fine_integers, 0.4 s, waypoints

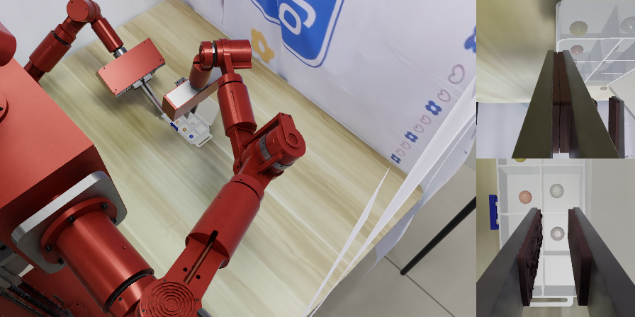R 394 81 56, 1 32 -95, 100 0 1, 15. L 353 149 37, 1 -80 -60, 100 0 2, 0. Camera -7 -528 1024, 35 37 -86, 73 -69 0
39448,8111,5600,-20466,-20547,-3417,1502,35267,14914,3666,16727,16501,-8090,0

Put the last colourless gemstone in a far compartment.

39473,8005,7334,-20536,-20459,-3416,1514,35159,15191,3318,16854,16676,-8032,0
